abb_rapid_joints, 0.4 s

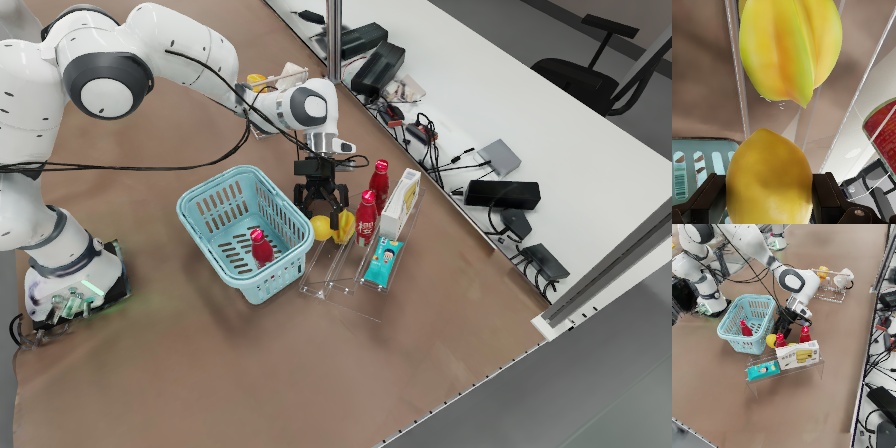R joints -7 38 5 -96 -46 102 -12, 559 -204 102, -36 -64 -68, 63 -71 33, 58. Camera 308 -719 891, 30 52 -80, 87 -50 0
MoveAbsJ [-7.2,38.1,5.2,-96.3,-46.3,102.5,-12.1], vmax, fine, tool0;
g_MoveTo 58.2;

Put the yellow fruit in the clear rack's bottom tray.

MoveAbsJ [-9.4,38.4,4.2,-100.7,-48.5,109.3,-11.3], vmax, fine, tool0;
g_MoveTo 18.4;
